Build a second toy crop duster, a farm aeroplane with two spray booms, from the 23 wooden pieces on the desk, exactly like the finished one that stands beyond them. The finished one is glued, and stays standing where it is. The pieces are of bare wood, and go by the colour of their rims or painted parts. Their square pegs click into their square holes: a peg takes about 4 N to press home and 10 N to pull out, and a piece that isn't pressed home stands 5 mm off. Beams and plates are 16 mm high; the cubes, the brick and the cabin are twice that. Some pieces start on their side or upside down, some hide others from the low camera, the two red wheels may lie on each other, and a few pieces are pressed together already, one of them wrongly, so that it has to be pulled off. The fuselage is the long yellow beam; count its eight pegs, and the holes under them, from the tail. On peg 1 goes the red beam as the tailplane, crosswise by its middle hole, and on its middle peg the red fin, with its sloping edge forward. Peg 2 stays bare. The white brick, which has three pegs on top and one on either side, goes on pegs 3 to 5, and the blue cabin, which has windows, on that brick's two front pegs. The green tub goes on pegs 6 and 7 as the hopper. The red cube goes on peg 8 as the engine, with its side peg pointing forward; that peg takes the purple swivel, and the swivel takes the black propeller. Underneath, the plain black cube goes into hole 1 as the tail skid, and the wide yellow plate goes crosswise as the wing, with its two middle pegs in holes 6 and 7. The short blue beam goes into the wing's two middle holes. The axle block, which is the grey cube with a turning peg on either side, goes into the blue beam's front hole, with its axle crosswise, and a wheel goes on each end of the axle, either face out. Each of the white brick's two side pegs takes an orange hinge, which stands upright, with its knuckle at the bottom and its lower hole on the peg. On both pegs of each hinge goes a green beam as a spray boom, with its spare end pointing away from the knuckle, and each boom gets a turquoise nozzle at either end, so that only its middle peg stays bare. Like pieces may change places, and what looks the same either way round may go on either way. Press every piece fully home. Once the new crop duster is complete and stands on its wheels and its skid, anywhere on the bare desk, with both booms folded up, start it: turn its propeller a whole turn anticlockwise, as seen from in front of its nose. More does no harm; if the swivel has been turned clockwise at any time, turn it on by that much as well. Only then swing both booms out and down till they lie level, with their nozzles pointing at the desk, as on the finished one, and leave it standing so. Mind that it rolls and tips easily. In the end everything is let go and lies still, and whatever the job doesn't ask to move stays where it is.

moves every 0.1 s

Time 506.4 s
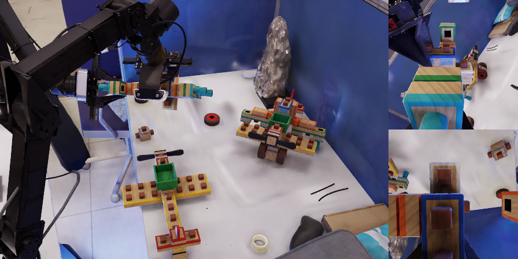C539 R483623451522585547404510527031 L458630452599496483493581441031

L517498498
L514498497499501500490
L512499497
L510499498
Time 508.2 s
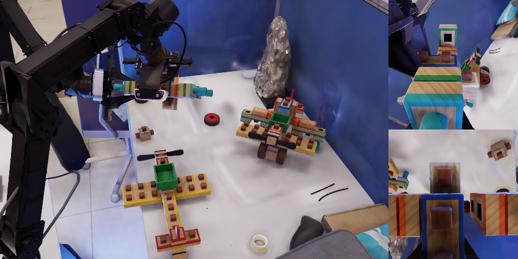C539 R483623451522585547404510527031 L466629450598496483493580441031

hold
L501499499
L501498499
hold
L501500499
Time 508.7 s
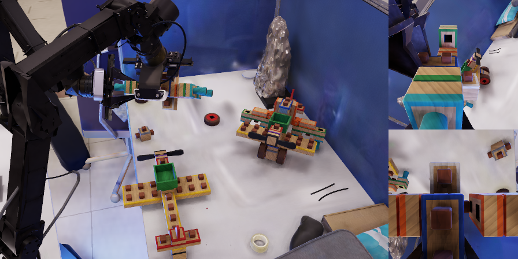C539 R483623451522585547404510527031 L467629450598496483493580441031

L502499499
L502499499
hold
L501500499
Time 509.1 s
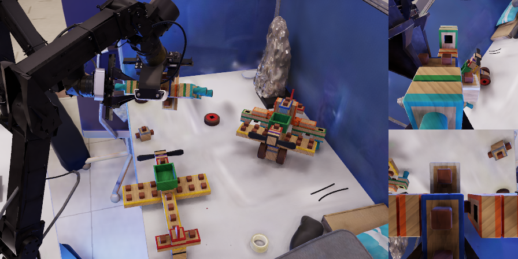C539 R483623451522585547404511527031 L467629450598496483493580441031

L502500499
L503500499
L503500499
L504499500
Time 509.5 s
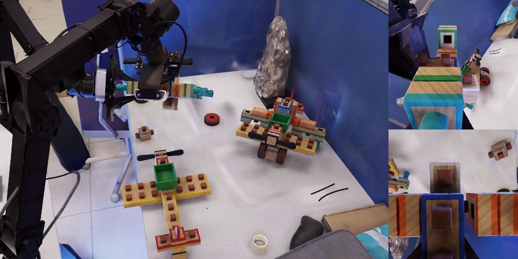C539 R483623451523585547404511527031 L468629449598496483493580441031

L503499500
hold
hold
hold
R498500501 L502498500499500500490
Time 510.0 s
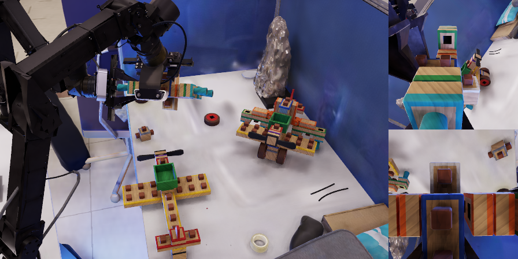C539 R483622451523585547404511527031 L469629449598496483493580441031

R497501501500499501490 L504498499
R495501502 L504498499
R491502503500498503490 L502498499
R489502504500497504490 L501497500500501499490
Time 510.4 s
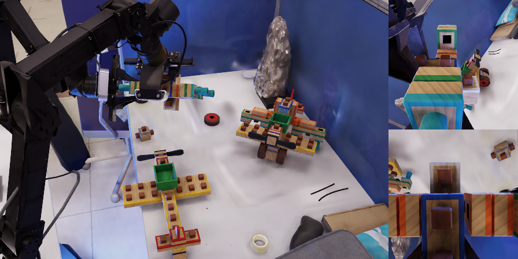C539 R484622450524585546405512528031 L470629449598497483492580440031

R488502504500496505490 L501496500
R487503504501496505490 L501496499
R486504505501496506490 L500497500
R487503505501496506490 L500497500
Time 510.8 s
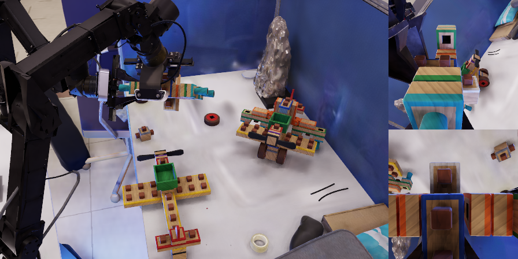C539 R484622450524586546405512528031 L470629448598497482492580440031

R487502505501496505490 L500497501
R490502504501497504490 L500498501
R493502504501498503490
R494501503501498503490 L500499500
R497501503501498502490 L500500501
R499500502501499501490 L500500501500499500490
R499500502
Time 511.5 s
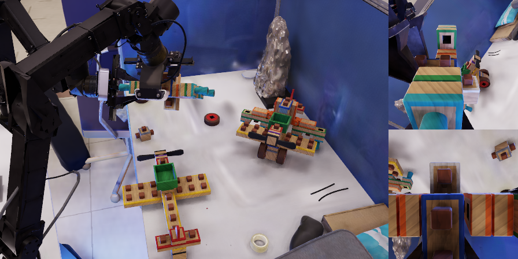C539 R484622450525585546405512528031 L470629449598496482492580440031

R498501502
R498501502
R498500502
R498500502
R498501502
R498501502
R498500502
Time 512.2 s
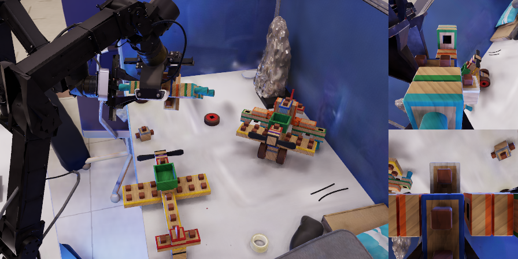C539 R484622450524585546405512528031 L470629449598496483492580440031

R498500501
R498500501
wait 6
R496501501
R494502501500498502490 L500499500
R492502502500498503490 L500499499500501499490
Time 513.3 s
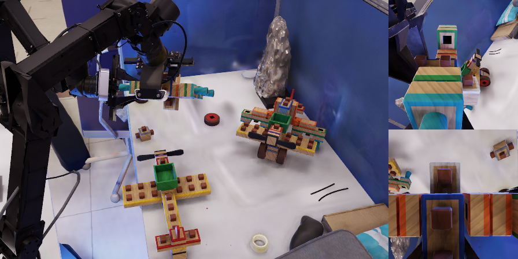C539 R484622451523585547404511527031 L470629449598497483492580440031

R490502502500498503490 L500498499
R490502502500497504490 L500497499
R490503502500497504490 L500497499
R489503502500497504490 L500497499
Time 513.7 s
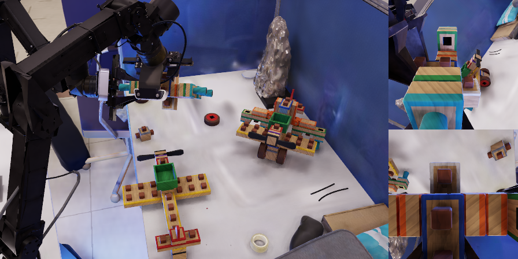C539 R483622451522585547404510527031 L470629449598496483492580440031

R488503503500497504490 L500497499
R489503502500498504490 L500497499
R490502502500498503490 L500497499
R493502501 L500498499
R496501501500499501490 L500499499
R497501500 L500499499
R500500500500500500490 L500500499
R503499499500501499490 L499501499500500500490
R503499499
R502500499
R502500499
R502500499
R502500499
R503500499
R503500499
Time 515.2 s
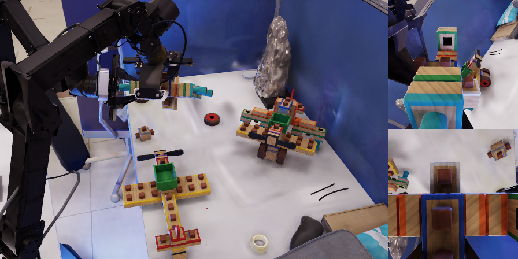C539 R483622451522585547404510526031 L470629449598496483493580441031

R503500499
R502500499
R503500499
R503499499
R503499499
R502499499
R502499499
R502499499 L500499500499500500515
R502499499 L500500500499500500515
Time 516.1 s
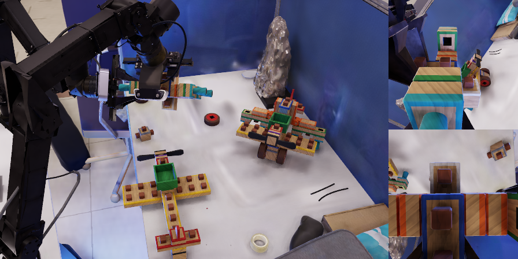C539 R483623451522585547404510526031 L470628449598496483493580440037

R502499499 L500500500500500500513
R503499499 L500504500
R503499499 L501505500
R503499499 L501504500
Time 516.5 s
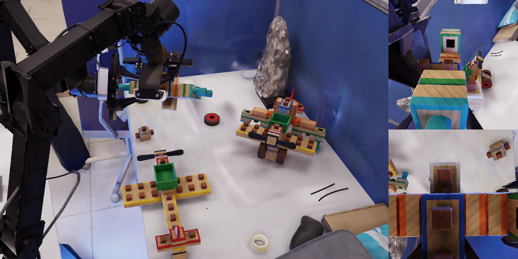C539 R483623451522586547404510527031 L470628449598495483494580440044

R502499499 L500503500
L493502502
L486502503
L477501505
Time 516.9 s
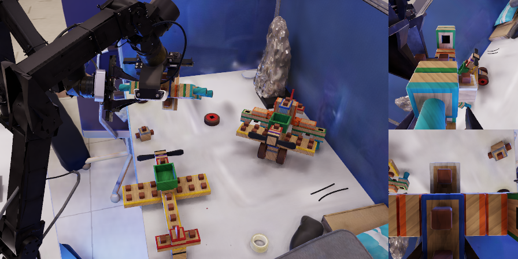C539 R483623451522586547404510527031 L466630449598497482491580441044

L475499505
L483497505
L486498505
L486499505
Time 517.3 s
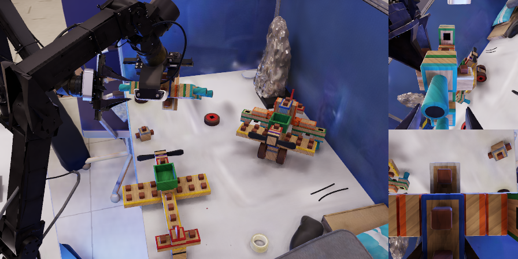C539 R483623451522586547404510527031 L460630450598497482491580441044

L486499504
L489498504
L491499504
L492499504
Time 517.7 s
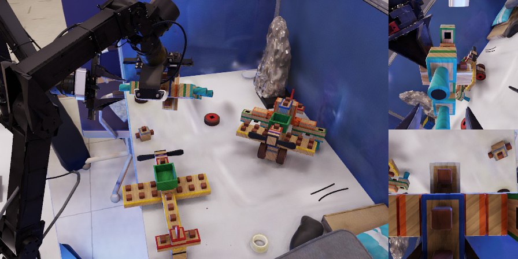C539 R483623451523586547404510527031 L456630451598497482492580441044

L491499504
L491499504
L493499503
L496499502
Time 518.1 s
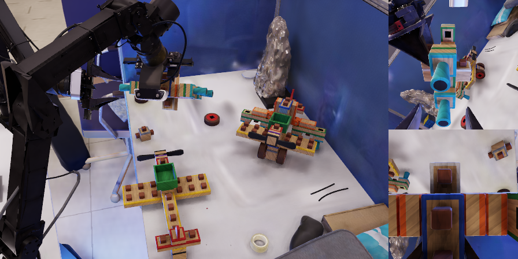C539 R483623451523585547404511527031 L453630451598497482492580441044

L498499502
L499499502
L499499502
L499499502
L500499502
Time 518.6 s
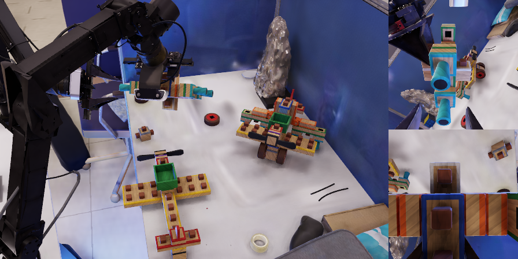C539 R483623451523585547404511527031 L453630452598496482492580441044

L500499502
hold
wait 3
R500508487493497501490
R501516474487495502490
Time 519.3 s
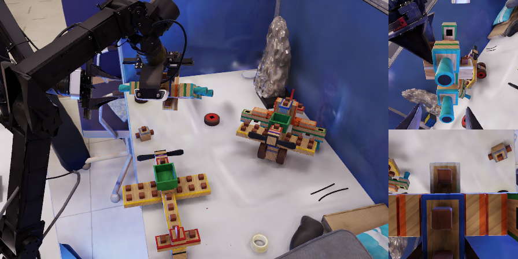C539 R483622450522586546404511526031 L453630452598496483493580441044

R501518472486495502490
R500523470483495503490
R499525468482493504490
R497523472484494504490
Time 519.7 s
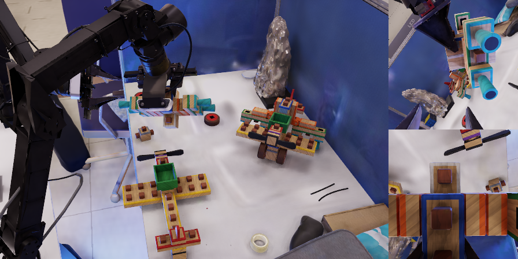C539 R484628438518594531402513516031 L453630452598496483493580440044

R499523469483494504490
R499525466481494504490
R497523470483495504490
R498523467482495504490
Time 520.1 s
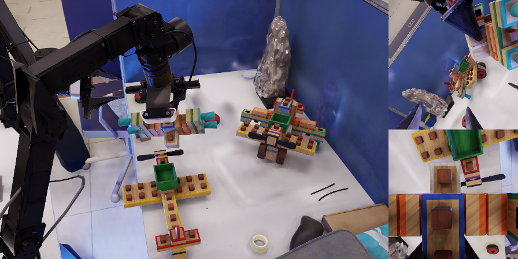C539 R485634428514598515401513507031 L453630452598496483493580440044

R498524464481494504490
R497521468483494505490
R498521466482494504490
R498522463480493504490
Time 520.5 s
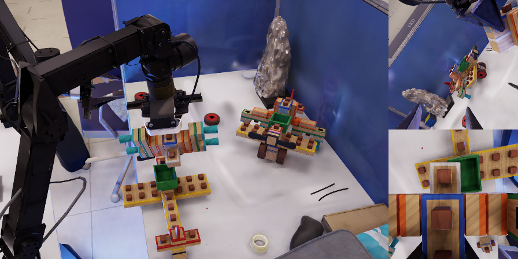C539 R485639420512599502401512499031 L453630452598496483493580440044

R497520467482495504490
R497517465482495504490
R497518465482495504490
R497517466482495504490
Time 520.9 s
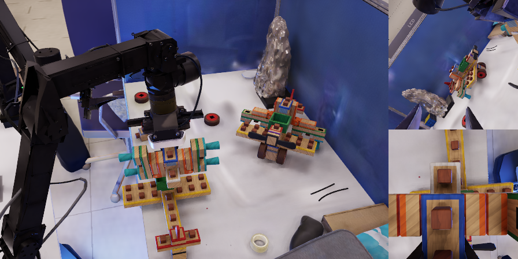C539 R485646410509598484401507491031 L453630452598496483493580440044

R498509476487496502490
R497507479489497502490
R497507478489497502490
R497508478488497502490
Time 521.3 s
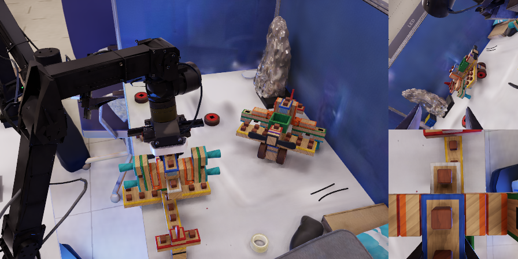C539 R485650404508596474401505485031 L453630452598496483493580440044

R498506479489497502490
R497505482490498502490
R497504483491498502490
R497504483491498502490
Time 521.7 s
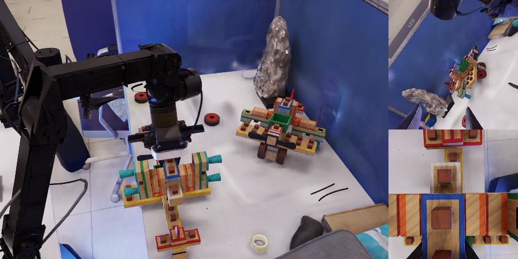C539 R485652401508595470402503483031 L453630452598496483493580440044

R497504483491498502490
R497504483490499502490
R496502486492499502490
R496501488493499502490
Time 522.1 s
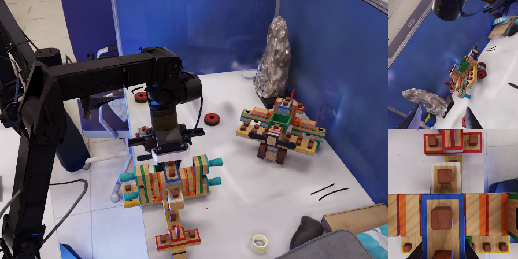C539 R486653399509594467402503482031 L453630452598496483493580440044

R496501489494499502490
R496500489494500502490
R496500489494500502490
R496500490494500502490
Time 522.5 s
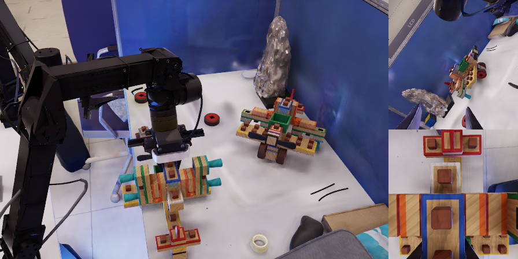C539 R485653398508593465402502481031 L453630452598496483493580440044

R497500492495500501490
R498500495497500501490
R499501497
R499501498
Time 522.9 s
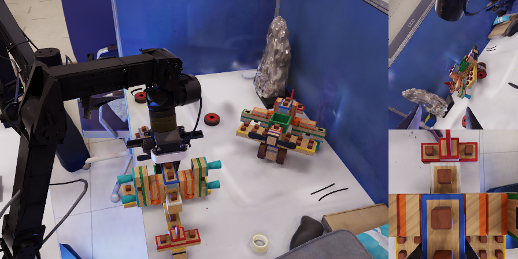C539 R485653396508592462402500481031 L453630452598496483493580440044

hold
hold
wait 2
R499508503
R498514505
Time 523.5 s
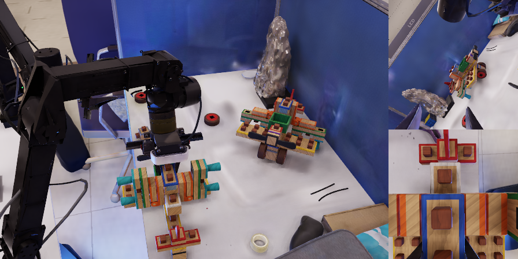C539 R484654396507592461402499481031 L453630452598496483493580440044

R499516507
R500514508
R500512507
R500510506
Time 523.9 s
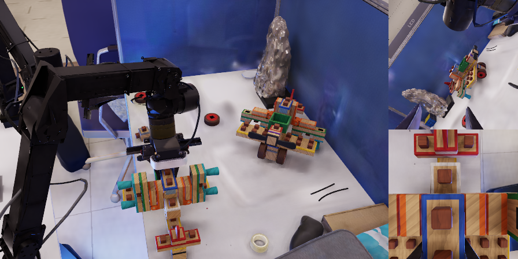C539 R484659397507592461402499481031 L453630452598496483493580440044

R500509505
R500509505
R500507505
R500507504
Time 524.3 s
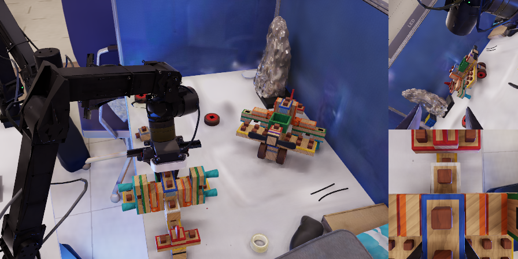C539 R484661398507592461402500481031 L453630452598496483493580440044

R500507503
R500505503
R500503503
R500502503
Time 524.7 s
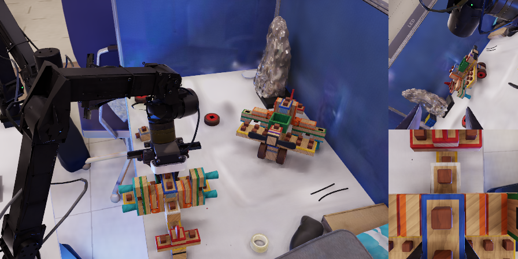C539 R484663398507592461402500481031 L453630452598496483493580440044

R500502503
R500502503
R500501503
R500501502
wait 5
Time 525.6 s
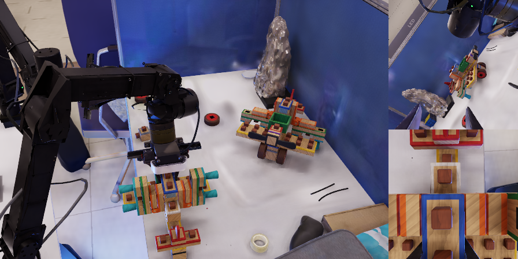C539 R484663399507592462402500481031 L453630452598496483493580440044

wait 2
R499500501
R499500502
hold
R500501501
hold
R500501500
R500501500
R500502500
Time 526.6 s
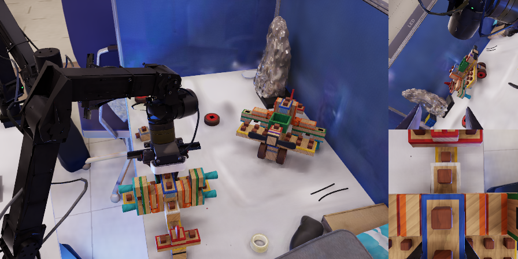C539 R483663399507592462402500481031 L453630452598496483493580440044

R500502500
R500503500
R500503500
R500504500
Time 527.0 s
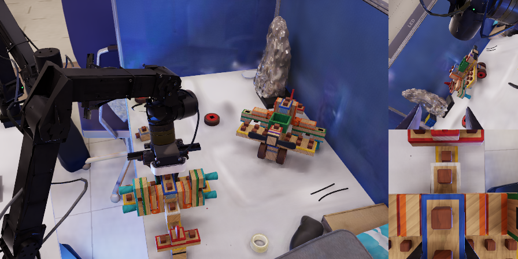C539 R483664399508592462402500481031 L453630452598496483493580440044

R500503500
hold
hold
hold
R500501501500500501515
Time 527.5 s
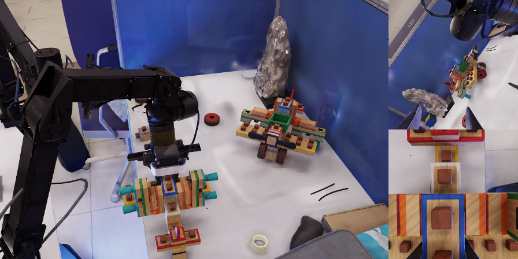C539 R483665399507592462402500481031 L453630452598496483493580440045

R500501501500500501515
R500501500500500501514
R499500500
hold
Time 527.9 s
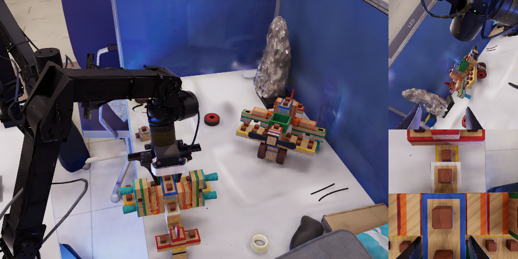C539 R484665399507592461402500481045 L453630452598496483493580440045

hold
hold
R499492503
R498484506
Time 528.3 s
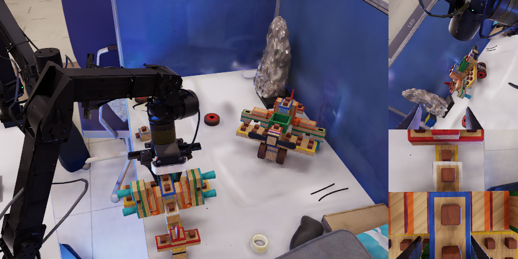C539 R484663400507592462402499481045 L453630452598496483493580440045

R497469511
R495460514
R495472508
R495490500
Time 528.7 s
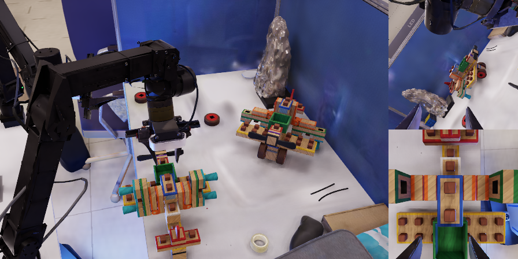C539 R483652404508592462402500480046 L453630452598496483493580440045

R497501498
hold
hold
hold
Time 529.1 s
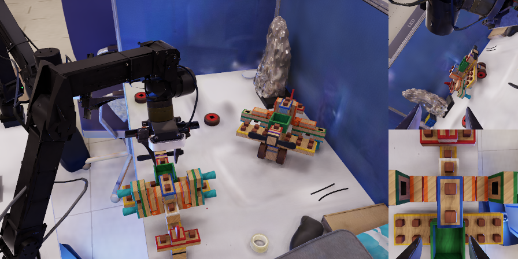C539 R483652404507592462402499480046 L453630452598496483493580440045

hold
hold
hold
R501496494505496501489
R503493488511492503489
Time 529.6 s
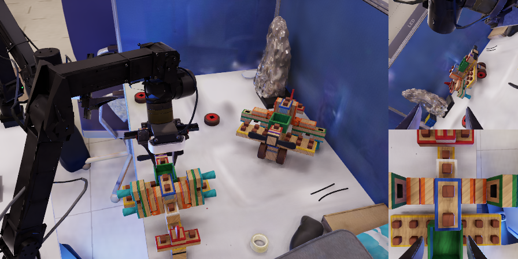C539 R482652402506593464402498479039 L453630452598496483493580440045

R505489485515489504481
R506489487516488504487
R503494495510491503493
R503494496509491502487
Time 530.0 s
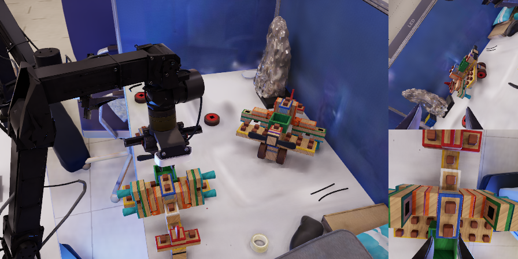C539 R483649397503598480405497469021 L453630452598496483493580440045

R502495495509491502488
R504492492510492501493
R503495497507494501500
R502496499506494501488
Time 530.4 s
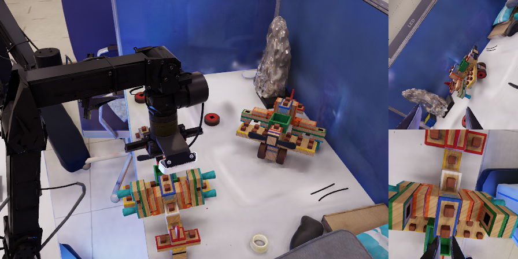C539 R484647394501599489407497463008 L453630452598496483493580440045

R502496498506494501488
R503495495507494500500
R503494495507494500500
R503495496507494501500
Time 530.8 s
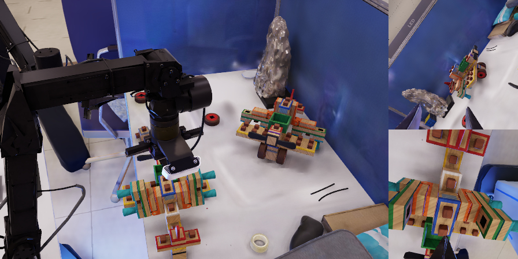C539 R484646392499600497410498458000 L453630452598496483493580440045

R503496499505496500500
R502497501502498499500
R501497503
R501497502
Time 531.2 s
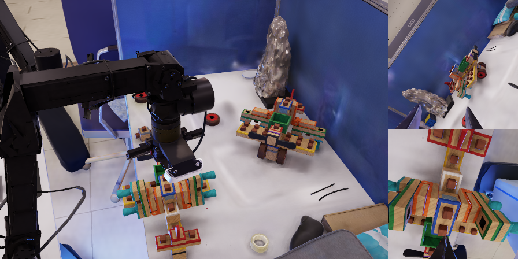C539 R484646391498600499410498456000 L453630452598496483493580440045

R502497502
R502497501
R501498501
hold
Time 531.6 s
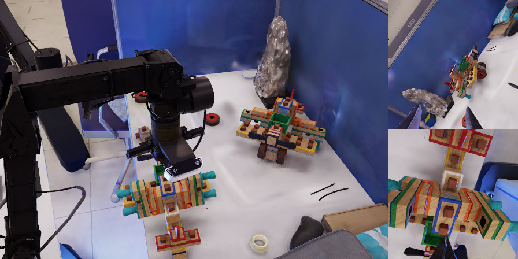C539 R484645392499600499410499456000 L453630452598496483493580440045

hold
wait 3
R499507500
R499515500
R499519500
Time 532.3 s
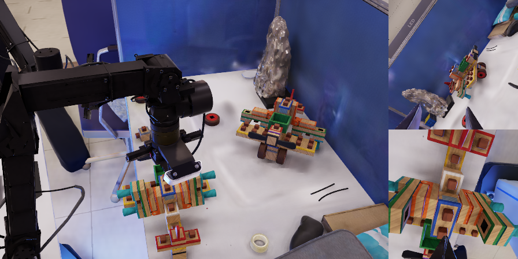C539 R484649392499600500410499455000 L453630452598496483493580440045

R499519500501500499500
R500516500
R500514501
R501511501
